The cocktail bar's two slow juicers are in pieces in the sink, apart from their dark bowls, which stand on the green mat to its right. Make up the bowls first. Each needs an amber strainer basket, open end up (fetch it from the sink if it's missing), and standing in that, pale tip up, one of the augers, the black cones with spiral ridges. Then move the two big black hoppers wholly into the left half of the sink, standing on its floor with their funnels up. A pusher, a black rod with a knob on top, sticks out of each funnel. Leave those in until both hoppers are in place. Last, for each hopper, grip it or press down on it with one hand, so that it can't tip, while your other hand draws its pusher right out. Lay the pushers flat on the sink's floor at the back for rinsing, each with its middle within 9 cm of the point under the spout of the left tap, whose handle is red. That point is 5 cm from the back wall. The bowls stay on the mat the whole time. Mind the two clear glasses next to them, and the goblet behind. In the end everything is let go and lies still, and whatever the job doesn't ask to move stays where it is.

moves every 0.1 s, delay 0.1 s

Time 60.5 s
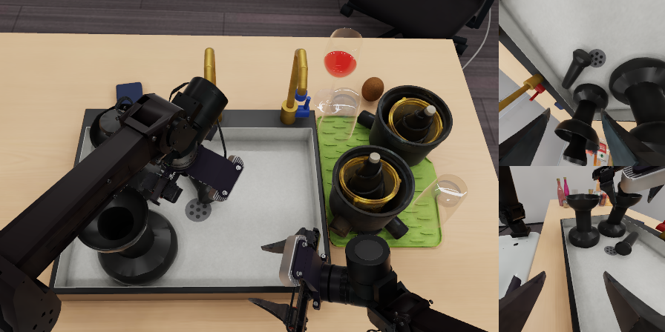C560 R505688306408534522523501597086 L471672350497593537462533414074

R470498542503504506500 L470470506503456456500
R465497550504505507500 L467472509504456455500
R462496555504506509500 L462477512503457454500
R462496556504505509500 L459479514502458453500
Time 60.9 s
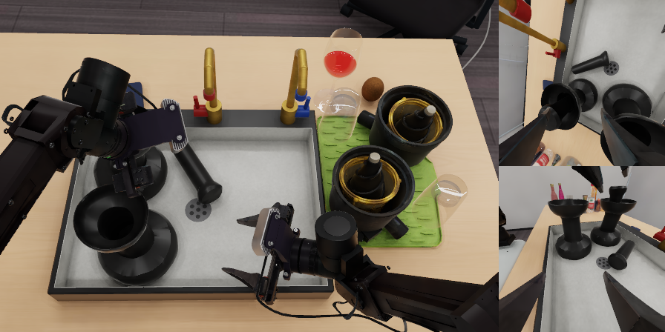C560 R493689321407527525526499597086 L455661351519585548535540415074

R463496557503505510500 L463486515500464457500
R464497557503505510500 L469491516499470461500
R464497556502505510500 L487499516499480471500
R464497554502504509500 L498503516500487479500
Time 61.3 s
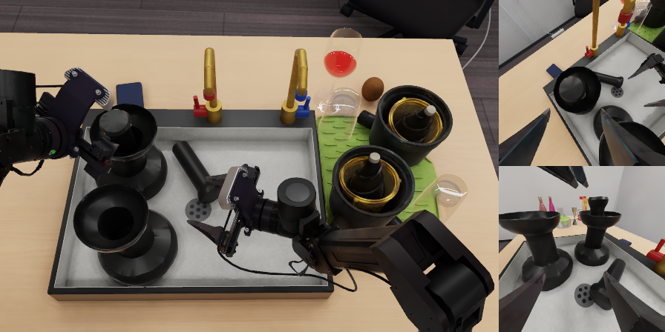C560 R477689343406515530530498595086 L439658355531572562582512444074

R466498545501503508500 L506501511502495488500
R467499537500503507500 L504499507502499493500
R472499524499503505500 L503498505501501496500
R476499516499503503500 L503498504501501497500
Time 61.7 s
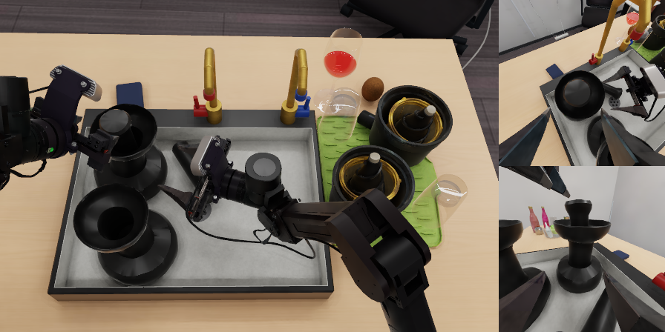C560 R463689358406505533533499595086 L439659357534568565587502452074

R487501509 L504498504
R497503505 L504498504
R501502504 L503498503
R502501504 L502498502
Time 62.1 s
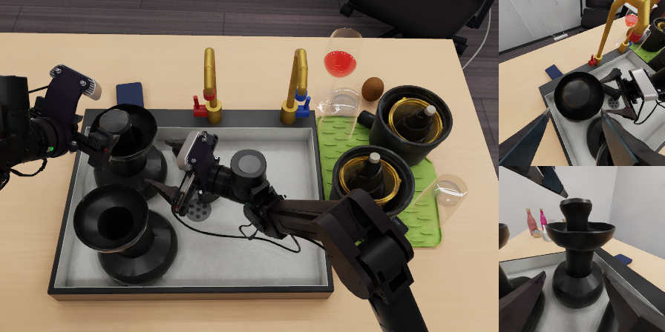C560 R458688360406503533533499594086 L439659358535568565587501451074

R502501504
R502502504
R501501503
hold
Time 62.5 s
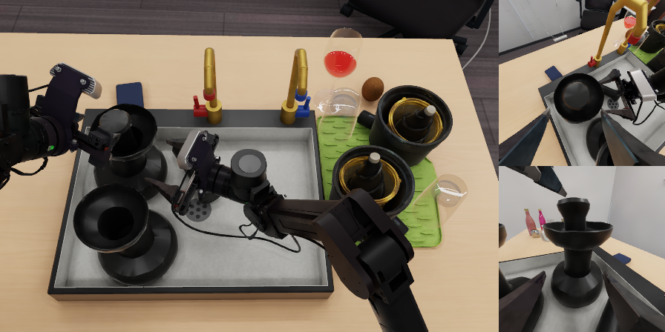C560 R458689361406503534534500594086 L440658358536567565587500451074

hold
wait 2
R491499502500503500500 L504507506
R482498503500507501500 L508514512
R475499506500506500500 L510520517
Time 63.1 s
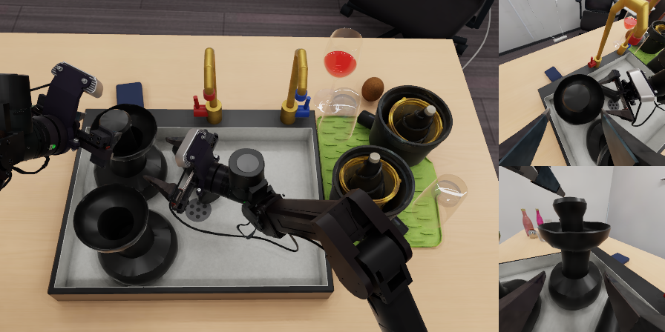C560 R457688362407503537537500593086 L441659360537566565587500451074

R472500509499503500500 L509522518
R476501513 L506517516
R479502512 L504513512
R482502508 L501507507
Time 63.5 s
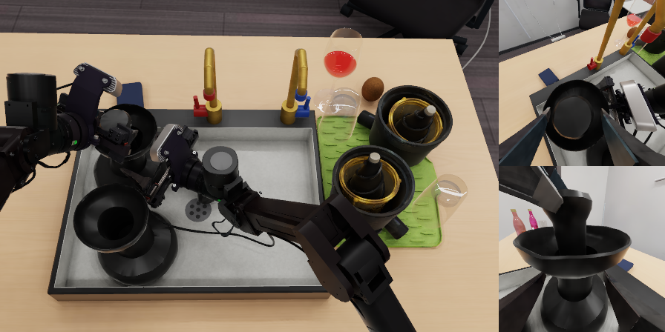C560 R446688366409503541541500591086 L445666366538567564587500450074

R485502505 L499503503
R492501503 L498501501
R498500501 L498501500
R500499500500500500460 L498501500
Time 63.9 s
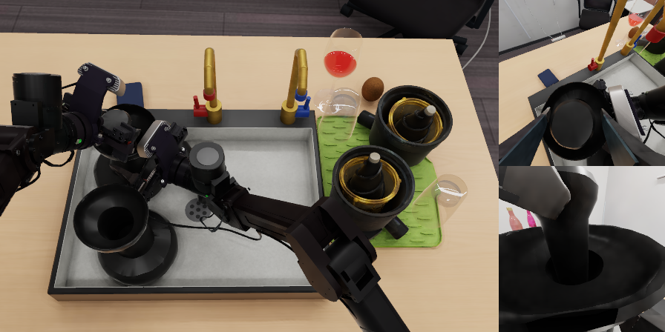C560 R442689368409504541541501591086 L446667367537567565587500450074

R500499500501500500460 L498501500
R500499500501500500460 L498501500
R500499499501500500460
R500499500501500500460
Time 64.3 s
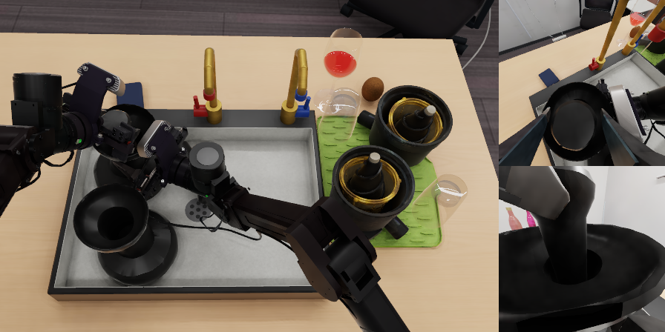C560 R442689368409504541541501591068 L445667367536567565587500451074

R500499500500500500460
L500501499500500500460
L500501499500500500460
L500500500500500500460
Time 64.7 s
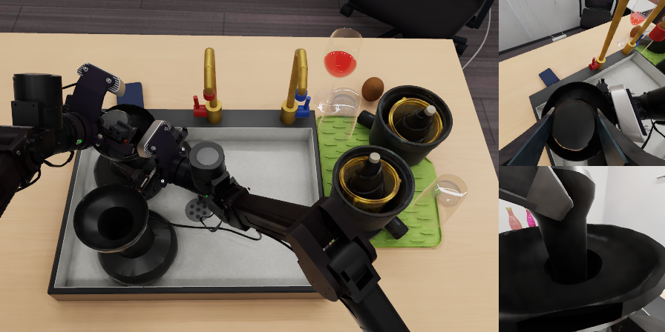C560 R442689368409504541541501591068 L445668367536567565587500451057

L500499500500500500460
L500499500500500500460
L500499500500500500460
hold
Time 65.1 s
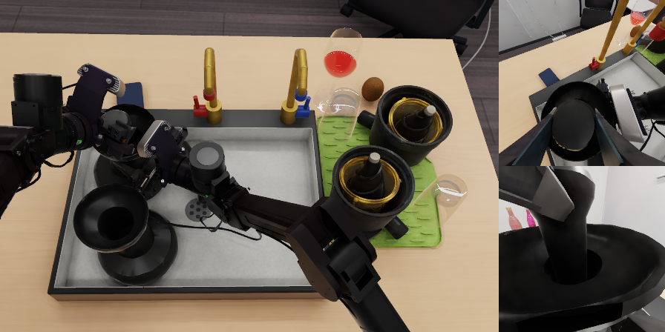C560 R442689368409504541541501591068 L445668367536567565587500451054

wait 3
L500491500
L501483500
L501474500
L501469499
L501465499
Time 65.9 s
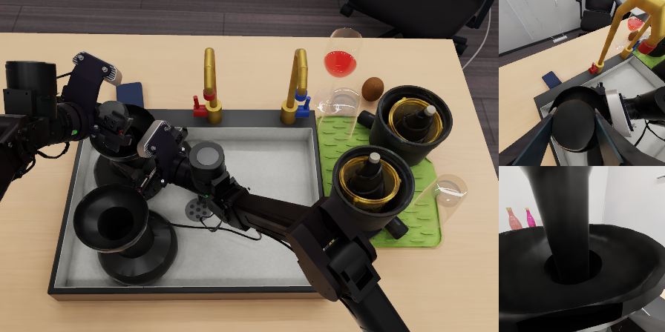C560 R442689368409504541541501591068 L445660367536567565587501451054

L501466498
L501467498
L501468498
L501470498
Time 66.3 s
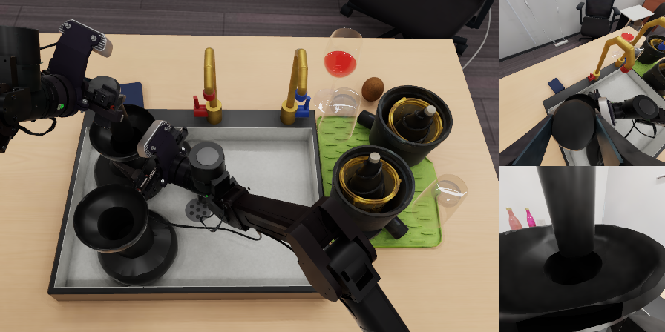C560 R442689368409504541541501591068 L445644367536566566587501451054

L501472497
L501478497
L501482498
L504491497498502503490
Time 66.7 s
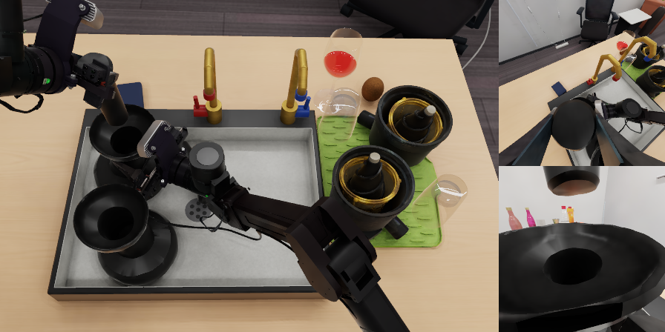C560 R442689368409504541541501591068 L445632367536566566587501451054

L507496495499505507490
R500500500500500500520 L508499494500506509490
R500500499500500500520 L508499494501507510490
R500500500500500500517 L512501492502509513490
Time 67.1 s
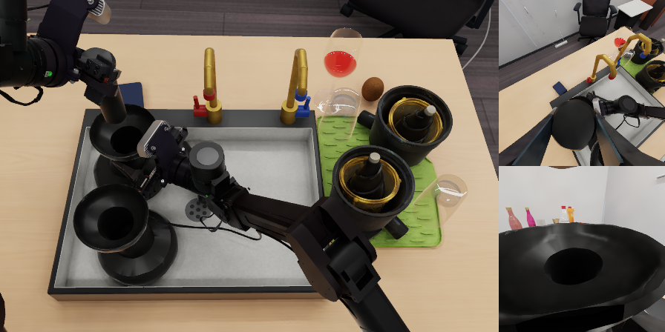C560 R442690368409505541541501591077 L447629365534569564585507447054

R500498500 L518504489502512516490
R511498495 L521506487503513518490
R522498490 L521506486503514520490
R536496484 L520506485504514520490
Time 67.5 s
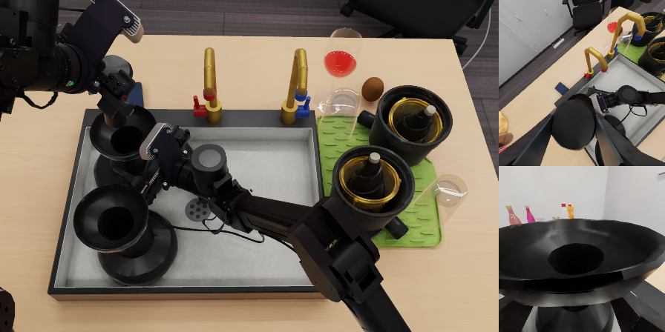C560 R444691366409506541542502591087 L455629361529573561573524436054

R544494480 L520506485504514519490
R552493476502501502500 L520508486503514519490
R555492472501503501500 L520508486503514519490
R557489469500507500500 L520510486503514519490
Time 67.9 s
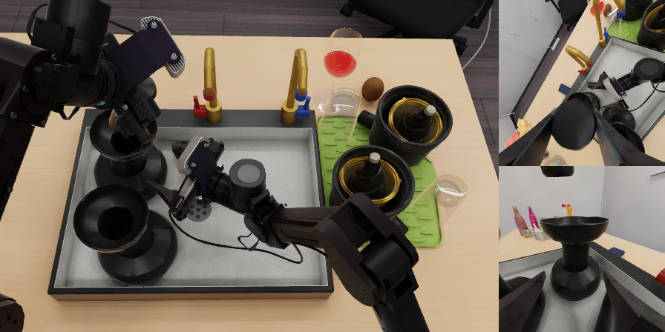C560 R463690358410507544544502590087 L463631355523577559552542425054

R557486468499511500500 L520511487502514519490
R557483468499514500500 L519512487502514519490
R556484468498516499500 L519513488502514519490
R556484468497517498500 L518516489501514519490
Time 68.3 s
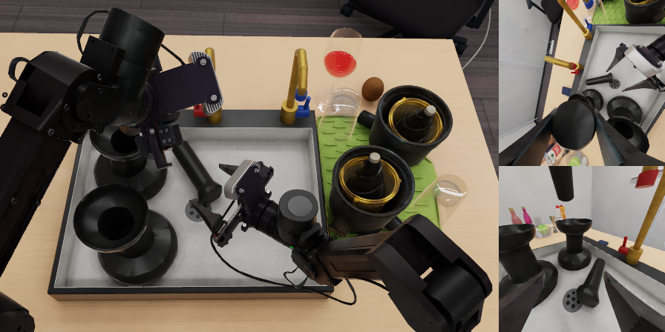C560 R486684345417510555556503583087 L472634350517580558527553419054

R556485468496518498500 L518518489500514519490
R555489468496517497500 L518519490500513519490
R555492468495517497500 L518519491500513519490
R551494470495516497500 L517520492500513518490
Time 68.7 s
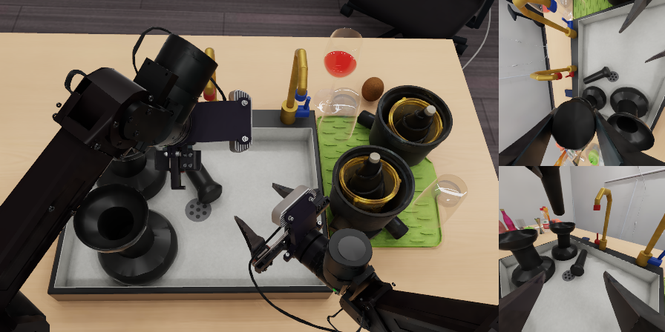C560 R508675333432512572573502569087 L480640345509583556500556417054

R548496472495515496500 L516521492500513518490
R544500475495513496500 L515522494500513517490
R542502476494512496500 L514524495499513517490
R537503479494510496500 L517532497498514520490
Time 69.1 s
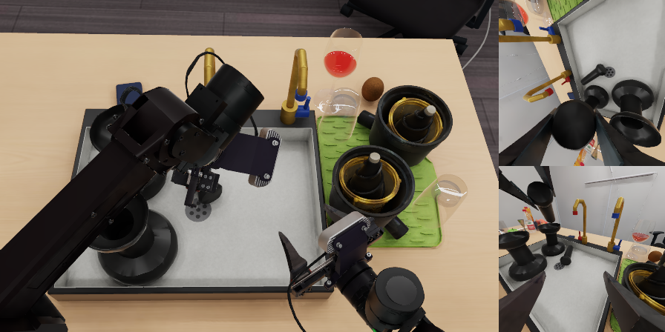C560 R526669322446515583584502554087 L487647342502584554474552419054

R533505481494509496500 L520539499498516523490
R525507486495506496500 L520545501498517524490
R519507489496505496500 L517545505498516522490
R510507495496502497500 L514546512499514521490
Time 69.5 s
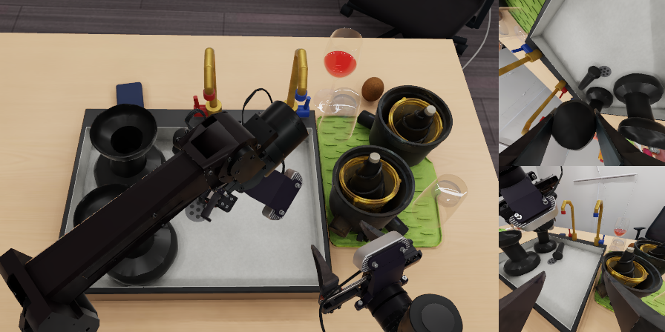C560 R538667315455517587589501546087 L495662341491586550446538425054

R504505499497501498500 L512549516499513520490
R499502501 L509551518499512519490
L508551520499512518490
L506549520500512518490
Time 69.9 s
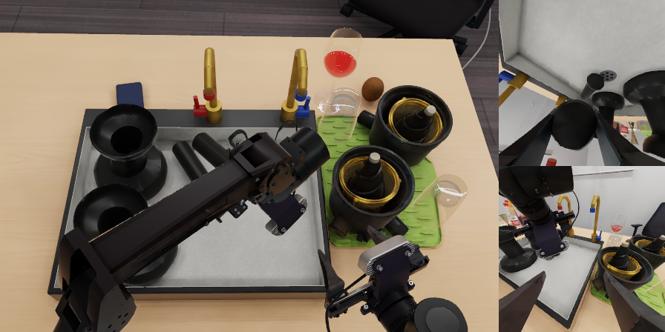C560 R540669314457520588590500544087 L500681346480584550428522434054

L504549520500512518490
L501544515501511516490
L498540510501510515490
L498530506502507510490
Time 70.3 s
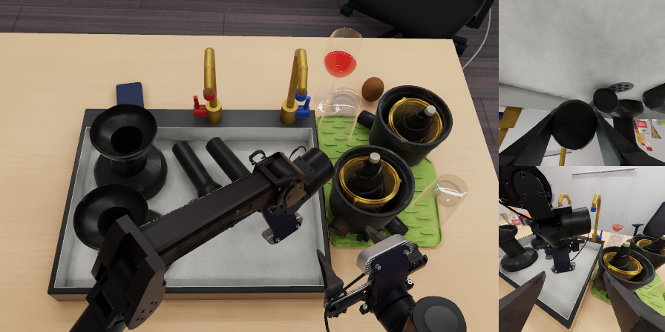C560 R540669314456521587589500545087 L502700352472581551417506445054

L498522504502503505490
L498510502502501503490
L497504502
L496501501501500503490
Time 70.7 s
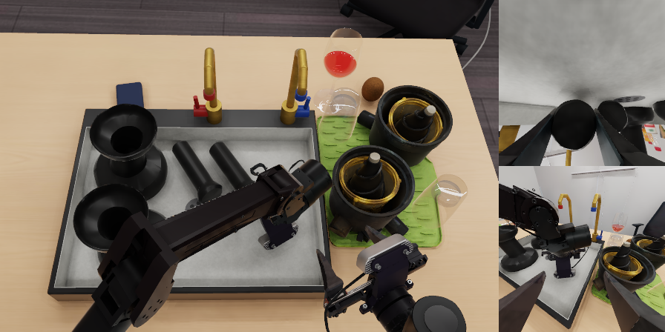C560 R539669315456521587589500545087 L502707353471579553415503448054

L496501500
L496502500500500503490
L496502500500500503490
L496501499
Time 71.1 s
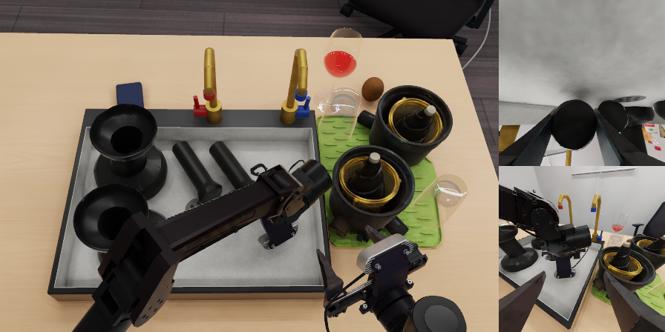C560 R539669315456521587589500545087 L502707353470579554415503448054

L497500500
L498500500
hold
hold
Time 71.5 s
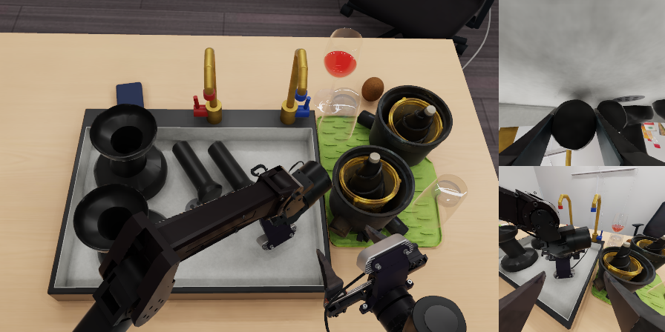C560 R539669315456521587589500545087 L501707353469579554414501448054

L500499500500500500516
L500500500500500500516
L500500500500500500513
hold
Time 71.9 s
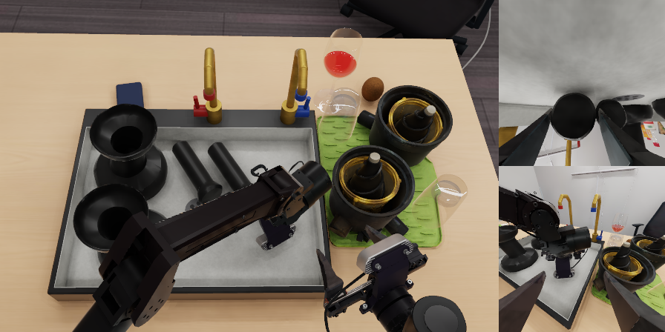C560 R539669315456521587589500545087 L501707353468578554414501448068

hold
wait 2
L503490496
L506479494
L507467490
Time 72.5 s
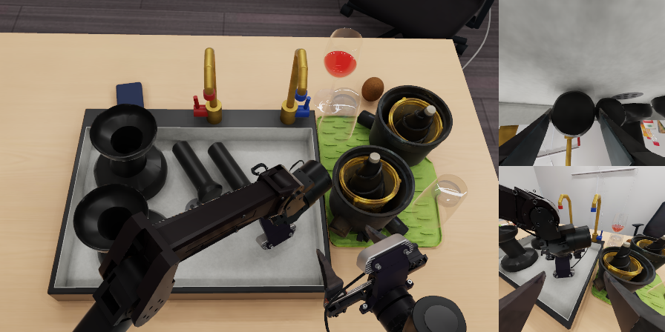C560 R539669315456521587589500545087 L501705353468578554414500449068

L506462486
L493458487500499500519
L481456489500499499519
L468455493500499499510
